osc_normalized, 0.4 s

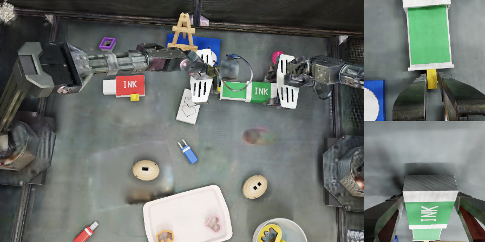R 218 -217 15, -1 26 -97, -100 -1 1, 56. L 219 -69 17, -1 -51 -86, -100 2 0, 12. Camera -149 16 1015, 25 1 -97, 7 -100 1

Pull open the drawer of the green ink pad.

[-0.016, 0.009, -0.005, -0.002, 0.006, 0.007, 0.53, -0.002, -0.006, 0.001, 0.000, 0.000, 0.000, 1.00]
